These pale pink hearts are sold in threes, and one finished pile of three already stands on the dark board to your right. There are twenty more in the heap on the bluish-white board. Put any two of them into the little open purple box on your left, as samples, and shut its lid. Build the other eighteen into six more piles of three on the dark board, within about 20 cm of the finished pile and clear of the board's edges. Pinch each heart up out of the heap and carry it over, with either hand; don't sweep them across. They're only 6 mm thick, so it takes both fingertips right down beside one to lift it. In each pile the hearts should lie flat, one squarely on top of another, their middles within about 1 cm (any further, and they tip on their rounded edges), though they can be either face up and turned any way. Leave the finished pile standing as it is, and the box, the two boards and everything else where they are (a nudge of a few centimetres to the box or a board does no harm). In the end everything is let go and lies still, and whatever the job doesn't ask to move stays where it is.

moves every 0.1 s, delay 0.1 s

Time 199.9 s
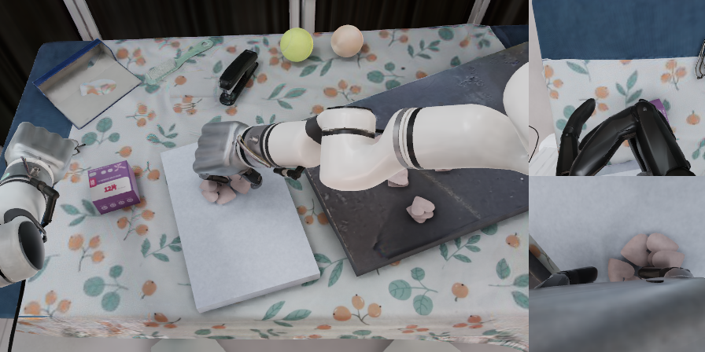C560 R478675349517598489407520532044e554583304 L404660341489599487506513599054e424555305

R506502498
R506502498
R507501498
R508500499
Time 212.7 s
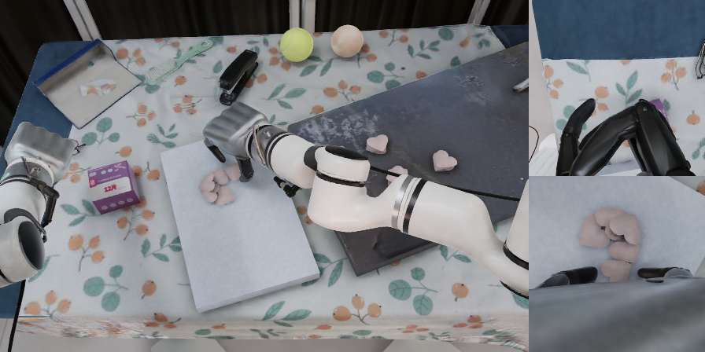C560 R474676357479596480433500574044e557611292 L404660341489599487506513599054e424555305

R499504499499500500485e499494505
R500501500501500500482
R500501500501500500488
R500501499500500500492
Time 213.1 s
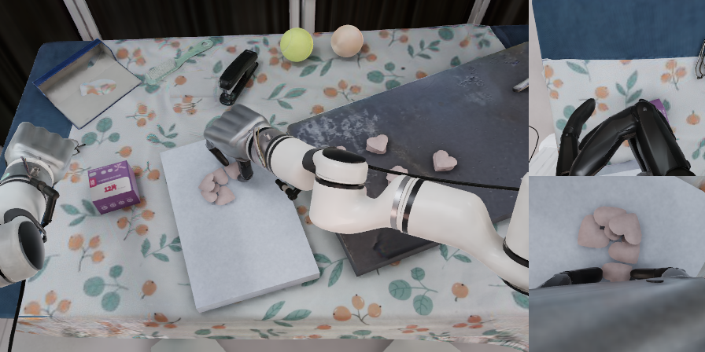C560 R474678356478596480433500574030e557611292 L404660341489599487506513599054e424555305

R499501499499500500492
R499501499499500500492
R500497500
R500493500
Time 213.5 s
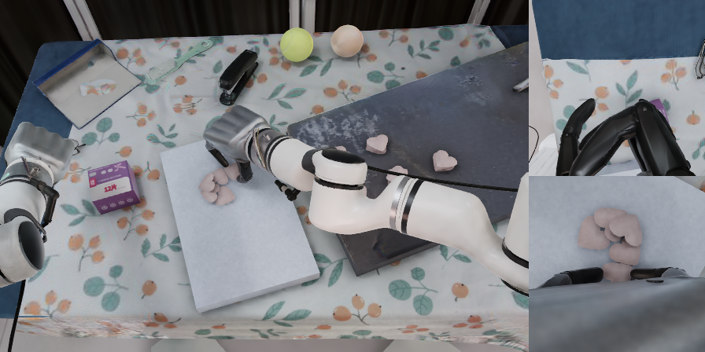C560 R474678356478595480433500574030e557610293 L404660341489599487506513599054e424555305

R500483500
R500475499
R500484501e505484510
R500497501e501490506
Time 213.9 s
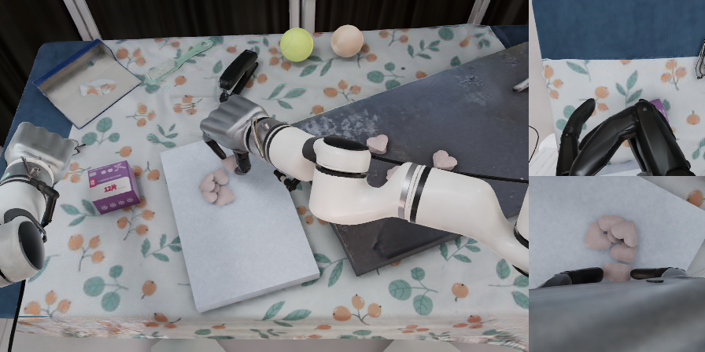C560 R474671356478595480433500574030e559607295 L404660341489599487506513599054e424555305

hold
hold
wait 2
R512497497500496500490
R525493494501492500490
